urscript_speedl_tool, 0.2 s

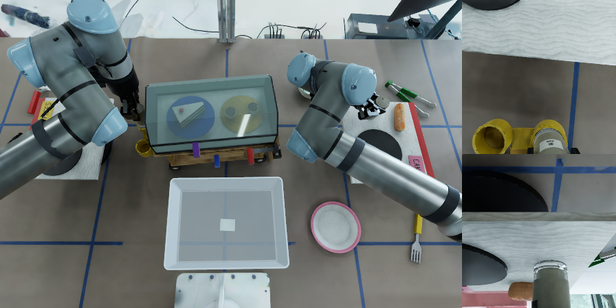R 432 643 395, 87 50 -2, 3 0 100, 40. L -276 649 376, -6 99 -10, -10 9 99, 40. Camera 811, 0 94 35, 100 0 0

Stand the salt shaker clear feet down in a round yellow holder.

speedl(in_tool([0.000, 0.000, 0.000, 0.00, 0.00, 0.00]), a=5) # right
rq_move(254) # right
speedl(in_tool([-0.001, -0.012, 0.017, -0.13, -0.01, -0.01]), a=5) # left
rq_move(254) # left
